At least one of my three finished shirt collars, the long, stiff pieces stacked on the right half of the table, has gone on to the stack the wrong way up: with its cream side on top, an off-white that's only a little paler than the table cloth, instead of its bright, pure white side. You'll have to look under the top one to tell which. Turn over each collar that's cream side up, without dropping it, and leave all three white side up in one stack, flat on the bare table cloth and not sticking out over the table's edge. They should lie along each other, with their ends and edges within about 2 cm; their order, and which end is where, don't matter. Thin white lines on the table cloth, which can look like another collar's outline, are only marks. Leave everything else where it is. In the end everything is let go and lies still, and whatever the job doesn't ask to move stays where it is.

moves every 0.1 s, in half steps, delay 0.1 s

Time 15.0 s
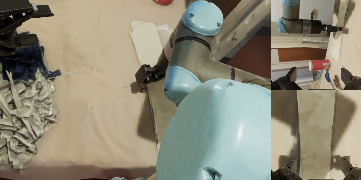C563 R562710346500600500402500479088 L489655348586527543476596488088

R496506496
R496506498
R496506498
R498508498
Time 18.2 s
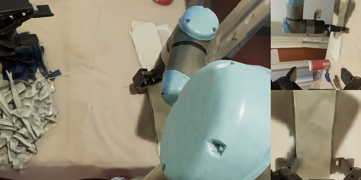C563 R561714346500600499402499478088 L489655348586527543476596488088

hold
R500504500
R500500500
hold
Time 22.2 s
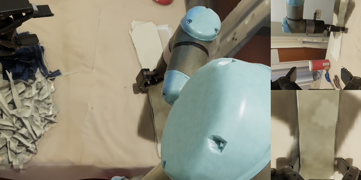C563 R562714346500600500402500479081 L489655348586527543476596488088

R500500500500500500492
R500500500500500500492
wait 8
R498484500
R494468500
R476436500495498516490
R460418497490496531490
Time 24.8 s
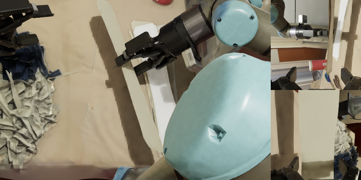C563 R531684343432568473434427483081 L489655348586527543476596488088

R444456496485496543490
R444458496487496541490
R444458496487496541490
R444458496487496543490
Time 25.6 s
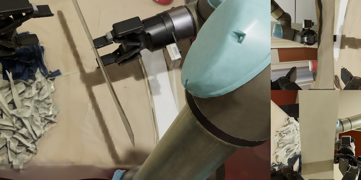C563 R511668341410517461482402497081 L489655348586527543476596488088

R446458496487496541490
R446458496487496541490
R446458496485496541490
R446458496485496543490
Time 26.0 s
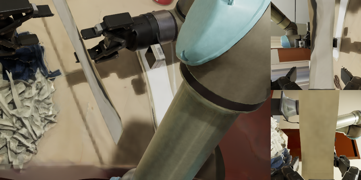C563 R502660340410490458509401506081 L489655348586527543476596488088

R464474499490496527490
R484488501497498512490
hold
hold
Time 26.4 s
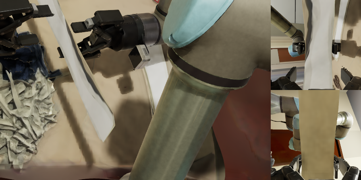C563 R496656340413474457523403512081 L489655348586527543476596488088

hold
L506502504
L512502507
L515502509
L516502507
L514502507
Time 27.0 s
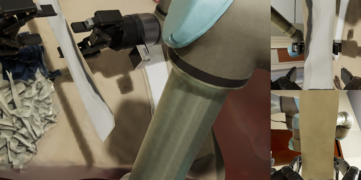C563 R496656340413474457524403511081 L491656349586527543476596488088

L512502507
L510500507
L510500505
L510500505
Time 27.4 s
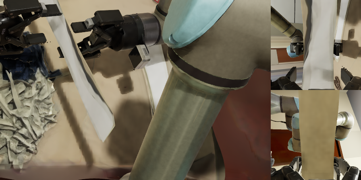C563 R496656339413474457524403511081 L493656351586527543476596488088

L508500505
L508500505
L506498502
L506500502
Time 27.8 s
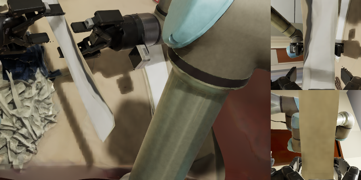C563 R496655339413474457524403511081 L494657351586527543476596488088

L506498502
L506500504
L506498502
L506500504
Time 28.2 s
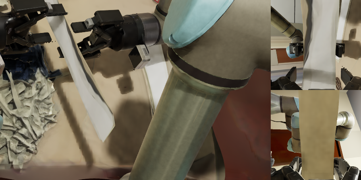C563 R496655339413474457524403511081 L495657352586527543476596488088

L506498502
L504498504
L504500502
L506500502
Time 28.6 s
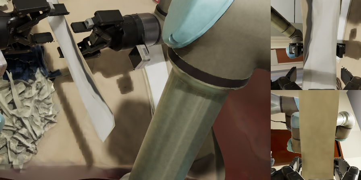C563 R496655339413474457524403511081 L496657352586527543476596488088

L506500502
L504498502
hold
hold
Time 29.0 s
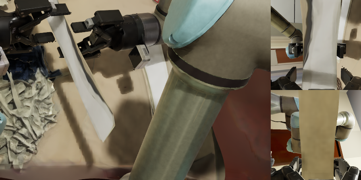C563 R496655339413474457524403511081 L497657352586527543476596488088

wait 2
L500500500500502498484
L500500500500502498484
L500500500500500500486
L500500500500498500491
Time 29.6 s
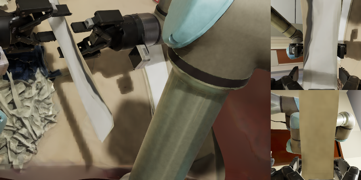C563 R496655339413474457524403511081 L497657352587526542477597489081

L500500502500500500491
L500500500500500500491
hold
hold
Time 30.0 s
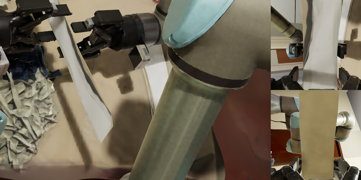C563 R496655339413474457524403512081 L497657352587526543476597488081

hold
hold
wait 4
R502502500500500500514
R502500500500500500508
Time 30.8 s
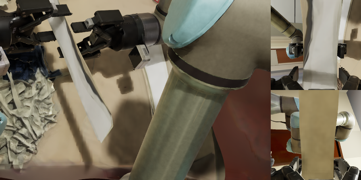C563 R496655339413474457524403511081 L497657352586526543476596489081

R512492507500500500508
R521484512
R541474511503504484500
R552470506508506471500
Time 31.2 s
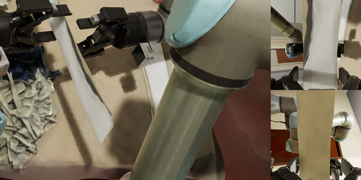C563 R498654341413475457523403511088 L497657352587526543476596489081

R562464503511508459500
R562466503513508459500
R562464501511508459500
R560466500511508459500
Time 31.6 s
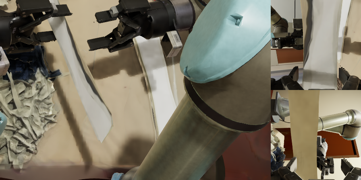C563 R509648341408499461500400504088 L497657352587526543476596489081

R560466502511508459500
R562466503513508459500
R564464503513508459500
R564464503511508459500
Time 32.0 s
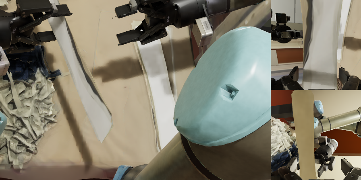C563 R520642342409526466474404497088 L497657352587526543476596489081

R564464503511510459500
R562466503511510459500
R564466503513508459500
R564464503513508459500
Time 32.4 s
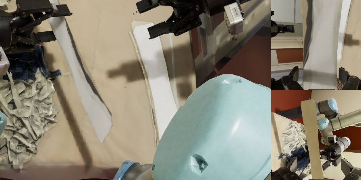C563 R531635342418550474450414492088 L497657352587526543476596489081

R564464505513508459500
R564464503511510459500
R564464505511508459500
R564464503511508459500
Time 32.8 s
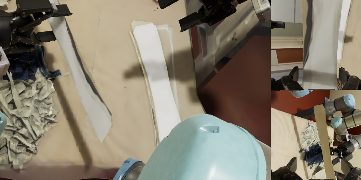C563 R543629343433572482429431489088 L497657352587526543476596489081

R564464505513508461500
R564464503511508459500
R566462503511508459500
R564464503511508459500
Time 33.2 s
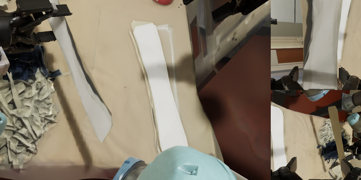C563 R554623343453588491413452489088 L497657352587526543476596489081

R542476501508506475500
R518490501505502490500
hold
hold
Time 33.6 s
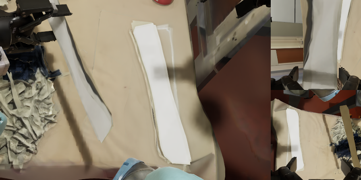C563 R561619344466594497407465490088 L497657352587526543476596489081

hold
L502502502
L507508509498500502490
L515518519494500506490
L526530528491500511490
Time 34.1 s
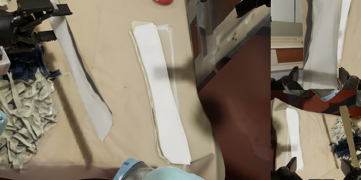C563 R561619344466594496407465490088 L497658353586527543476596488081

L534542535489500515490
L541552539487500519490
L547560544484500523490
L553566544484500525490
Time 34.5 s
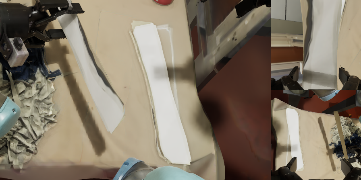C563 R561619344466594496407465490088 L503665360583538541467592481081

L555572542484500529490
L555576538482502531490
L556578532481504535490
L552580528481506537490
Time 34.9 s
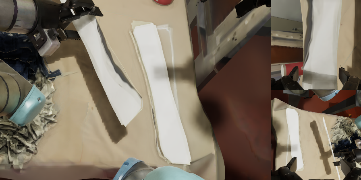C563 R561619344465594496407465490088 L513678368574557535451582471081

L551582520483506539490
L547580513483506541490
L544576505483508541490
L536568499485510543490
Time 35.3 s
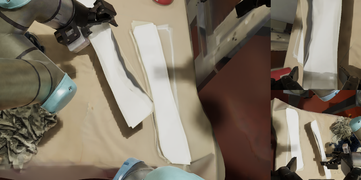C563 R561619344465594496407465490088 L522692371559577526432564465081

L531562492485512543490
L525556486487514543490
L519548481487514541490
L514540479487514539490
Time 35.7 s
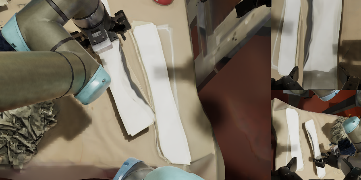C563 R561619344465594496407465490088 L527703370538592514415540466081

L510532477487514537490
L506524476490514533490
L504518476492514531490
L502512478492512527490
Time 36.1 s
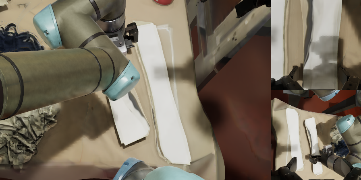C563 R561619344465594496407465490088 L529709367517598505406518472081

L499508480492512524490
L497506482495510520490
L499504486497508516490
L499502492497504510490
